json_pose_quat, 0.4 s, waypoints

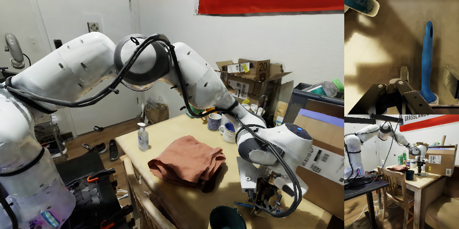R 595 -346 17, -6 7 -100, 74 68 0, 47. Camera 124 -474 597, 51 71 -48, 82 -57 3
{"arm": {"position": [0.595, -0.346, 0.017], "rotation": [0.042, -0.401, -0.915, -0.018], "gripper": 0.047}}

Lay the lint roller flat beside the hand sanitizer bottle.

{"arm": {"position": [0.597, -0.345, 0.019], "rotation": [0.041, -0.400, -0.915, -0.018]}}
